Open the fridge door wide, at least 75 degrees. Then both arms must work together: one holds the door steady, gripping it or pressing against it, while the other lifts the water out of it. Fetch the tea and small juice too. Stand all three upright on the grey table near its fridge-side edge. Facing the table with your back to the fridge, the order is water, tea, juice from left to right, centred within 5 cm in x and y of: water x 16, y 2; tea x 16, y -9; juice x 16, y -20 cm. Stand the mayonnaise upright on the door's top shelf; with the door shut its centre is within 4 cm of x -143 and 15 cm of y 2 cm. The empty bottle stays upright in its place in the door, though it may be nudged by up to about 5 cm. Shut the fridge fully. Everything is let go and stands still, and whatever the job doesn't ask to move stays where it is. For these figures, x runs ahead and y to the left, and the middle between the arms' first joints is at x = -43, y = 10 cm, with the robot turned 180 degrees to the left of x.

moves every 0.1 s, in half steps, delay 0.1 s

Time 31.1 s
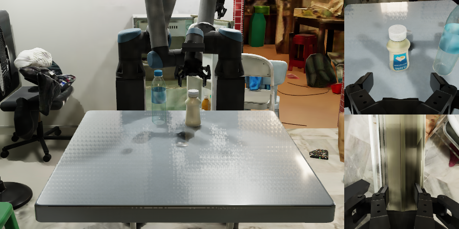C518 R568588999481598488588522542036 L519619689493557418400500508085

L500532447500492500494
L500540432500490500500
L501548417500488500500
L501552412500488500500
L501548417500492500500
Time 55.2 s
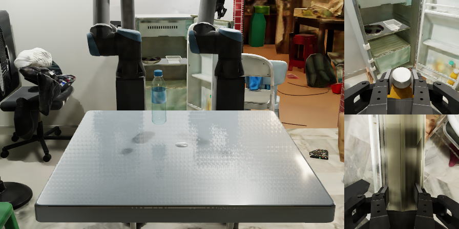C518 R568588999481598488588522542036 L432611930540546579589500455028

L382420417497472501490
L384420416497472501490
L383420414499472502490
L383422414500470500490
L383426414500468500490
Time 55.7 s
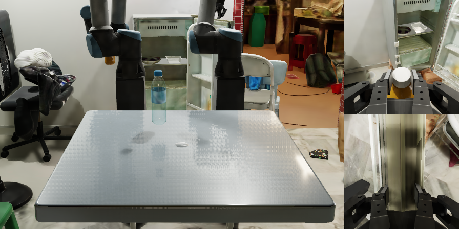C518 R568588999481598488588522542036 L405592911521547586597500476028

L383424414498466499490
L386428408500466500490
L388426404500464500490
L394432396500462500490
L398432392500460500490
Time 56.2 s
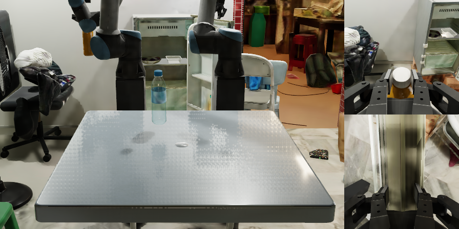C518 R568588999481598488588522542036 L379575890497547588600500503028

L406438380500458500490
L410442375500456500490
L420448367500454500490
L425452360500452500490
L438458353500450500490
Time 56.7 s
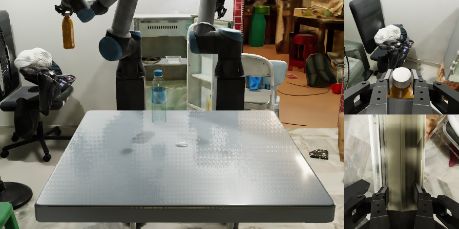C518 R568588999481598488588522542036 L359562862468547582593500537028

L445464347498448499490
L460472343499448497490
L467476337501446498490
L479484334500446500490
L486490333500446500490
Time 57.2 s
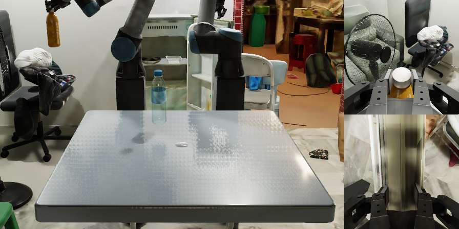C518 R568588999481598488588522542036 L349554827438547563571500571028

L500496333500448500490
L506500333501448498490
L521506334500446500490
L531510336501444498490
L547516341500444500490
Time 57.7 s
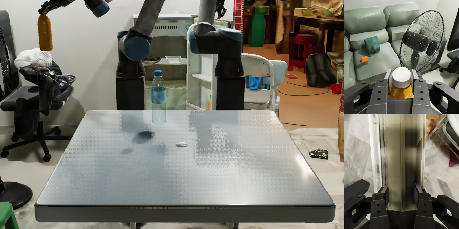C518 R568588999481598488588522542036 L350553789417547532536500593028

L555518342501446498490
L567524348501446498490
L573526351501446498490
L583530358501446498490
L588532360501446498490
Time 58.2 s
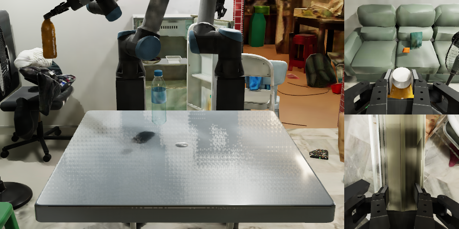C518 R568588999481598488588522542036 L365557755412546494494501600028

L597536364503448499490
L601536366503448499490
L606538370503448499490
L608538376501448498490
L612540380501450498490
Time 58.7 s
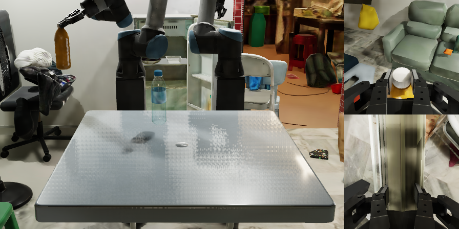C518 R568588999481598488588522542036 L387563725421546460455500589028

L616540382501450498490
L618540382502452501490
L619538385502452501490
L623540389502452501490
L624540392501452498490
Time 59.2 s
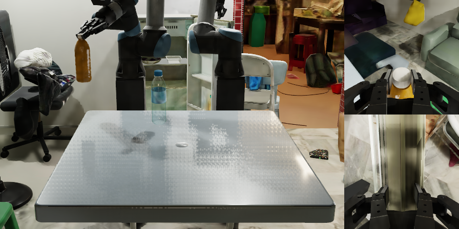C518 R568588999481598488588522542036 L413571699442547433425500566028

L628542394501452498490
L627540395501454498490
L628550403502456501490
L628562409500460500490
L613582431500472500490
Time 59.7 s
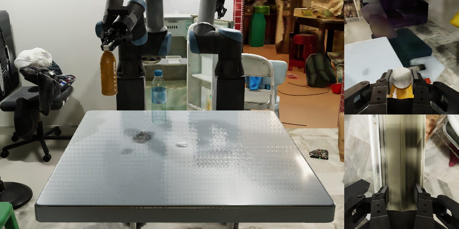C518 R568588999481598488588522542036 L442580676469547417406500535028

L598594448500482500490
L568590472502492501490
L550578483
L523556493
L511544496
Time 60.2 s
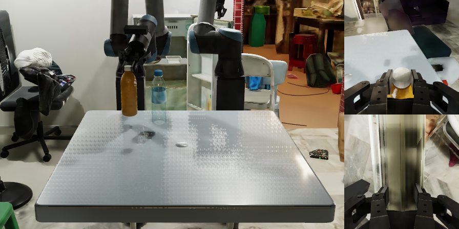C518 R568588999481598488588522542036 L460597667478547414403500524028

L501532498
L501530498
L500522500
L500514500
L500508500
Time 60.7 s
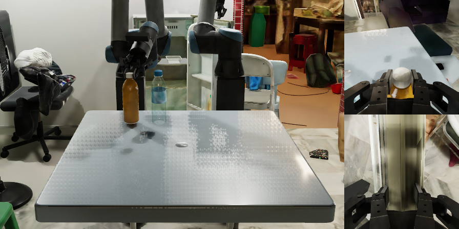C518 R568588999481598488588522542036 L460602667478547414403500524028

L500508500
L500508500
L500506500
L500504500
hold
hold
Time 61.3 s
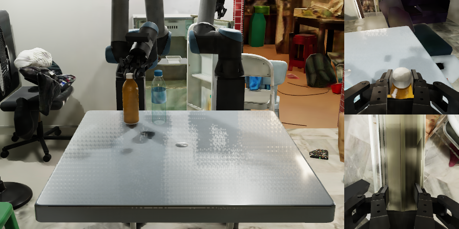C518 R568588999481598488588522542036 L460603667478547414403500524028

L500502500500500500518
L500500500500500500518
L501500503500500500518
L501498503500500500511
L504492520
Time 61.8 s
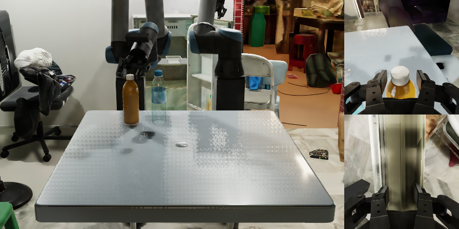C518 R568588999481598488588522542036 L460603667478547414403500524045

L508484535
L508470563500502500500
L505460581500504500500
L470452590500514500500
L439452584499522502500
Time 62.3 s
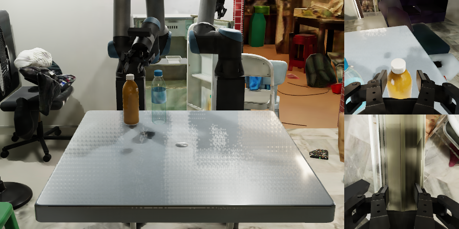C518 R568588999481598488588522542036 L461598678477547415403500526045

L398450579499534502500
L379450581499540502500
L365448583497544501500
L365448583497544501500
L366448586499544502500
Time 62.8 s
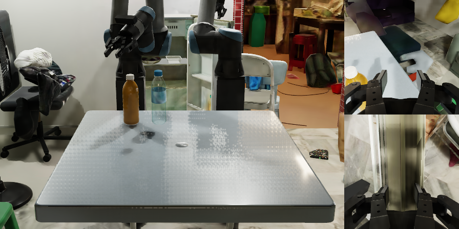C518 R568588999481598488588522542036 L437587696454546424414499551045

L367448589500544500500
L371450595499544502500
L373452596499546502500
L374454598499546502500
L375454601500548500500
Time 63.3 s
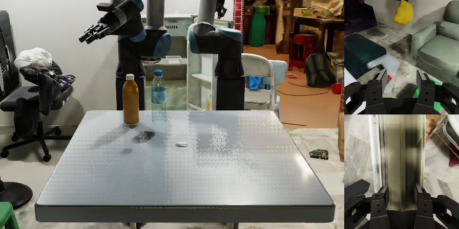C518 R568588999481598488588522542036 L408575716430545444437499577045

L378454607499548502500
L382456609499548502500
L385456612499550502500
L388456616499550502500
L394458621499552502500
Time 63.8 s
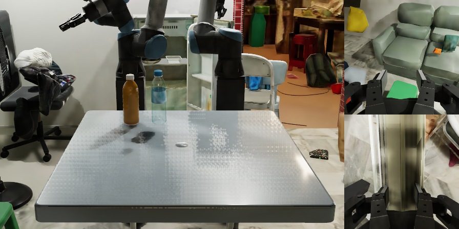C518 R568588999481598488588522542036 L381565740414544473470499595045

L399460625499552502500
L405464630499552502500
L411464637499552502500
L421470644499554502500
L430470648499556502500
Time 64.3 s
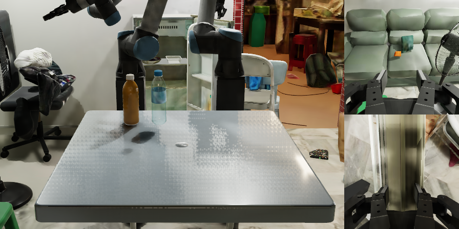C518 R568588999481598488588522542036 L359557769410543509510499599045

L444478655500556500500
L453482659500554500500
L473492664500554500500
L484496664500554500500
L501504666500554500500
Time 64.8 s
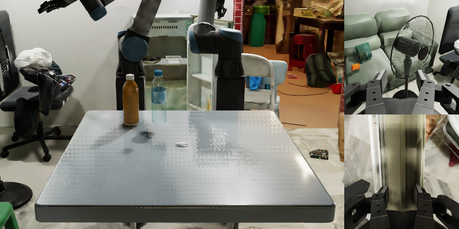C518 R568588999481598488588522542036 L348553804422542546551500586045

L508510664500554500500
L522518664500552500500
L529526663500554500500
L545534657500552500500
L551540653501554498500
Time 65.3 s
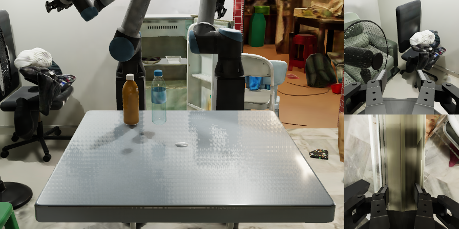C518 R568588999481598488588522542036 L351556841447542574581500558045

L565548646501552498500
L571554643501552498500
L582560632503548499500
L587562628501548498500
L595568618501546498500
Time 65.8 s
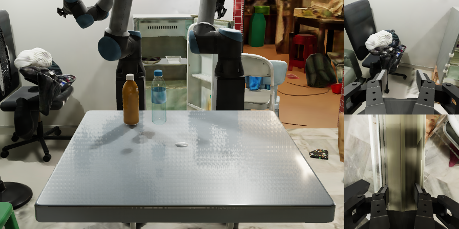C518 R568588999481598488588522542036 L366567873480541589598500522045

L600572614500544500500
L606576604503542499500
L608576600501540498500
L612578591501540498500
L616580588501538498500
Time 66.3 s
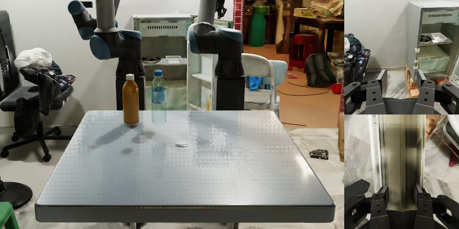C518 R568588999481598488588522542036 L388583898511540591599500488045

L616584582501536498500
L616586582501534498500
L616588577500534500500
L616588577500534500500
L615588575498532499500
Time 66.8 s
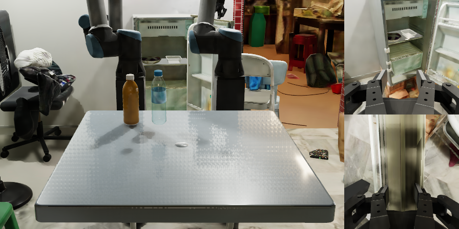C518 R568588999481598488588522542036 L414601917536539585592500461045

L613590574498530499500
L615592570498528499500
L615594570500528500500
L614596568500528500500
L615596566500528500500
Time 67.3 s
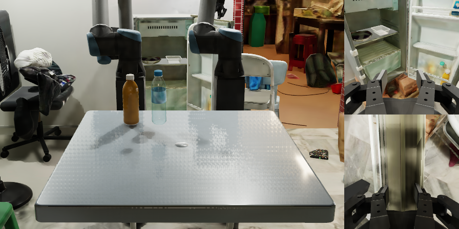C518 R568588999481598488588522542036 L440621934555539574581500441045

L614598563498526499500
L614598563498524499500
L613600561498524499500
L614600559498524499500
L614602559498522499500
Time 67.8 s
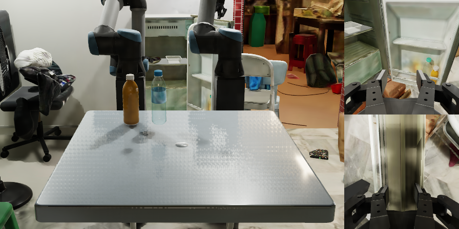C518 R568588999481598488588522542036 L466643949569538562567499426045

L615604557498522499500
L614604554497520501500
L614606554497522501500
L613606552497520501500
L613608552498520499500
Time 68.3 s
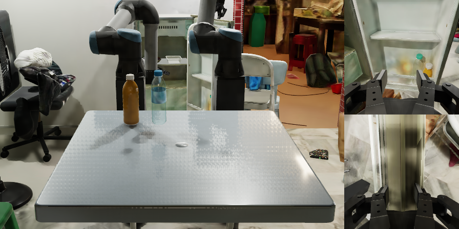C518 R568588999481598488588522542036 L492666962578539549554499416045

L612606549497518501500
L612608549497520501500
L615606546497520501500
L616606544498520499500
L619598539498522499500
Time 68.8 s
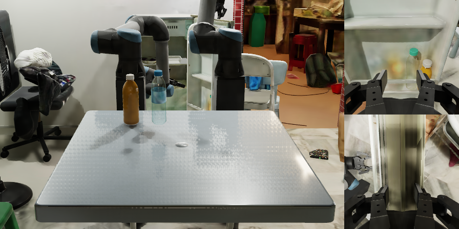C518 R568588999481598488588522542036 L517689974584539537541498409045

L621590533497526501500
L611572522497528501500
L598558516497526501500
L569538507498518499500
L551526504500514500500
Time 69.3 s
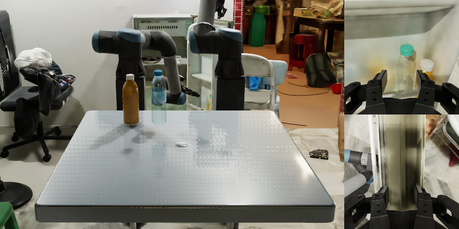C518 R568588999481598488588522542036 L541706981590540520523497403045

L523514497500506500500
L511510496
L501506494
L500506496
L500506496
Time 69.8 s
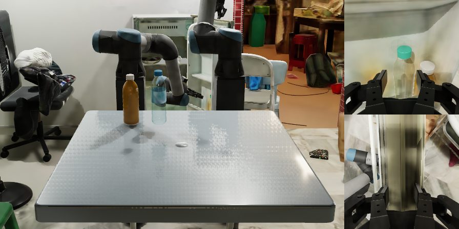C518 R568588999481598488588522542036 L546708982590539517519497402045

L500504496
L502504496
L501502498
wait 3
L516500503
L533500504
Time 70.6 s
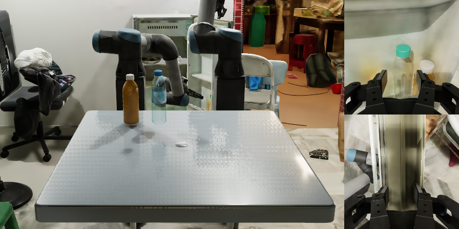C518 R568588999481598488588522542036 L546708982590540516519497402045

L559498510
L574500512
L573500514
L563502511
L545500507
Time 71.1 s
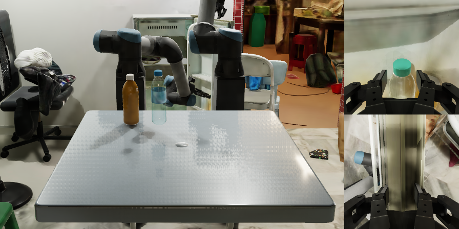C518 R568588999481598488588522542036 L560708984590540516519497402045

L537500506
L518502504
L507502503
hold
hold
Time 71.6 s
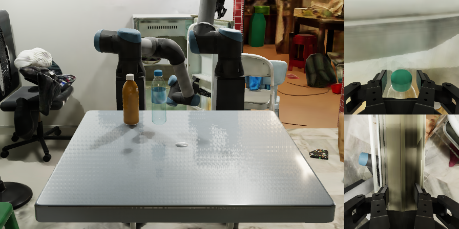C518 R568588999481598488588522542036 L565708985590540516519497402045

hold
L499500502500500500460
L499500502500500500460
L500498500500500500460
L500498500500500500471
L495496511500500500471
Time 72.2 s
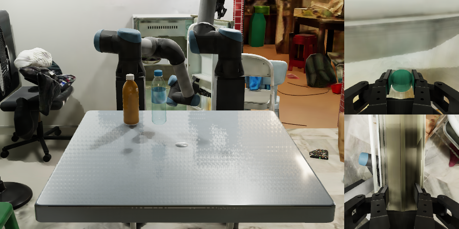C518 R568588999481598488588522542036 L565708985590540516519497402030

L491492520500500500471
L484494535
L480498539
L483502538
L486508526
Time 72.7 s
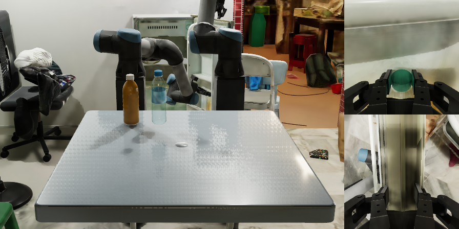C518 R568588999481598488588522542036 L563707991590540516519497402029

L494508513
L496504505
hold
hold
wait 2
L498500499500500500514
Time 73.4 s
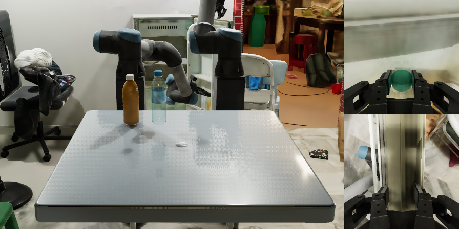C518 R568588999481598488588522542036 L562708993590540516519497402029

L498500499500500500511
L482500496500500500511
L468500494
L444498488500502500500
L435494483501506498500
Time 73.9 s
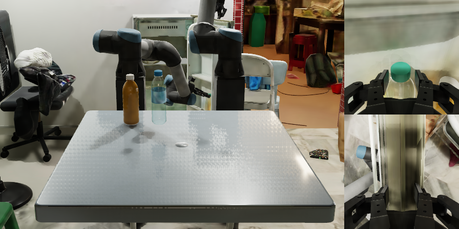C518 R568588999481598488588522542036 L557710992590540516519497402040

L448494470502518496500
L471496458502528496500
L491498443502538495500
L496500437501544494500
L515504443502540492500
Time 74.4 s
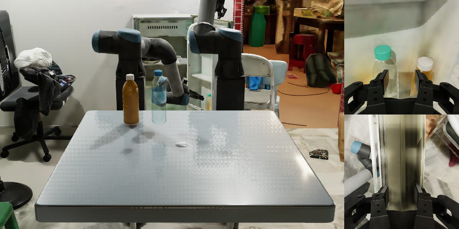C518 R568588999481598488588522542036 L548712982592538498500496400040

L529510452501532494500
L554514470502516496500
L567520478503508499500
L572520487
L562520489
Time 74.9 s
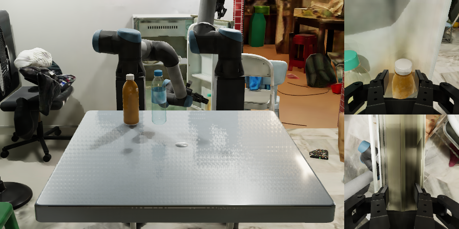C518 R568588999481598488588522542036 L557715973592536482482497402040

L544514491
L532510493
L522506495
L521504497
L514502498
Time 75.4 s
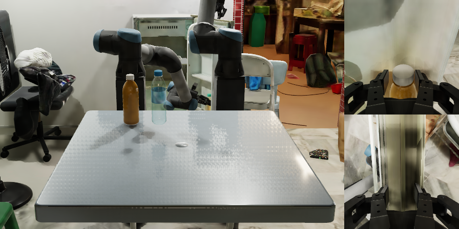C518 R568588999481598488588522542036 L565718971592536482482497402040

L508500497
L504500500
L504500500
L504498500
L503498497
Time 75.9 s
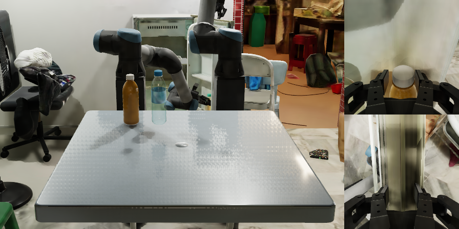C518 R568588999481598488588522542036 L566719971592536482482497402040

hold
L504496502
L503496503
L501496503
hold
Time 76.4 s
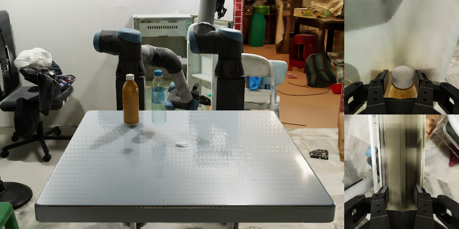C518 R568588999481598488588522542036 L566719971592536482482497402040

hold
hold
hold
L502496501500500500460
L500496500500500500460
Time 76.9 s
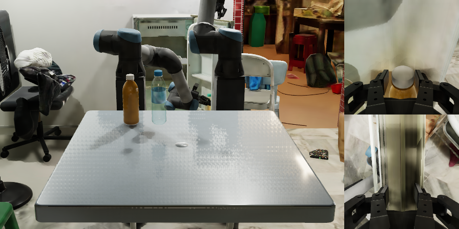C518 R568588999481598488588522542036 L566719971592536482482497402040

L500496500500500500461
L500498500500500500467
L493484506499500497467
L487470509500500496467
L480448511500498491490
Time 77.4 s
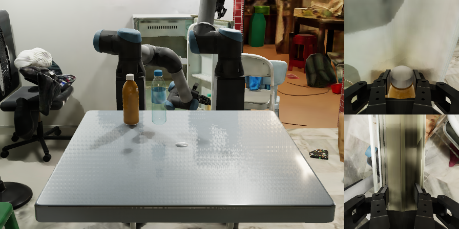C518 R568588999481598488588522542036 L566717971592535482482497402033

L479436508499498488490
L476428504499498484490
L474428504500500480490
L470432497504498478490
L468434494505496476490
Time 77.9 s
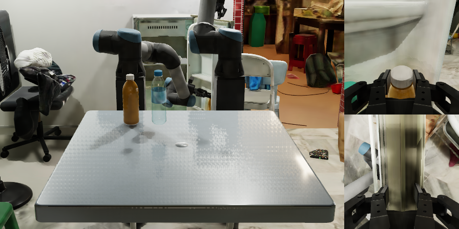C518 R568588999481598488588522542036 L561703973595524483483499402033

L466440487507492479490
L466442482507488481490
L461450475505484489490
L456450476502482495490
L450460470498478505490
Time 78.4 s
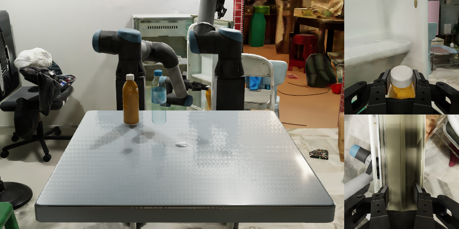C518 R568588999481598488588522542036 L554689969599511492491506401033

L446464469494474513490
L436474462489464519490
L429476459489458524490
L433482458490456522490
L444484463493462521490
